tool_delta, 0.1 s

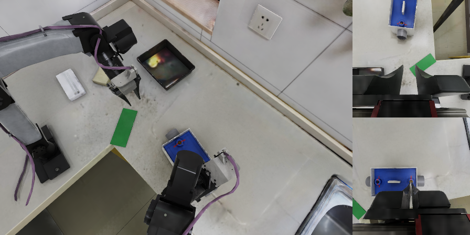R 87 591 58, 60 68 41, 55 2 -84, 2. L -141 559 297, 48 68 -56, -76 0 -65, 35. Camera 725, 0 92 38, 100 0 0

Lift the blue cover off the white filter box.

R490499509499496497498 L500500500500500500501
